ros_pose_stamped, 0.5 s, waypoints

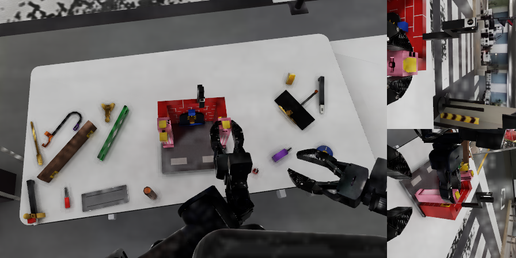R 254 -234 237, 62 63 -47, 72 -70 0, 43. L 409 -84 193, 96 -11 -26, -12 -99 -1, 36. Camera 141 58 925, 35 -7 -93, -19 -98 0
right_pose: {position: {x: 0.2542, y: -0.2338, z: 0.2366}, orientation: {x: -0.789, y: -0.335, z: -0.475, w: 0.200}}
right_gripper: {position: 0.0427}
left_pose: {position: {x: 0.4086, y: -0.0844, z: 0.1927}, orientation: {x: 0.792, y: -0.048, z: 0.608, w: 0.033}}
left_gripper: {position: 0.0358}

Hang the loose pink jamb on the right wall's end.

right_pose: {position: {x: 0.2542, y: -0.2338, z: 0.2365}, orientation: {x: -0.789, y: -0.334, z: -0.476, w: 0.200}}
right_gripper: {position: 0.0426}
left_pose: {position: {x: 0.4144, y: -0.0828, z: 0.1896}, orientation: {x: 0.791, y: -0.048, z: 0.609, w: 0.034}}
left_gripper: {position: 0.0000}
